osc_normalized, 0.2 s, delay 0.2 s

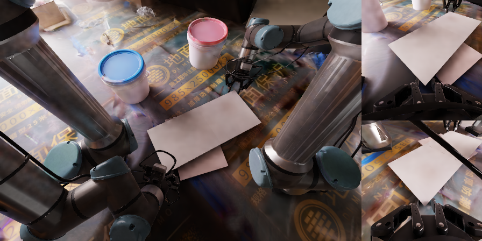R 405 -222 18, -48 13 -87, 28 96 0, 41. L -1 107 17, 49 -14 -86, -28 -96 -1, 41. Camera -64 32 651, 43 3 -90, 2 -100 -2

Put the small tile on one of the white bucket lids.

[0.000, 0.000, 0.000, 0.022, 0.079, 0.001, 0.09, 0.005, -0.002, 0.003, -0.023, -0.078, 0.003, 0.08]
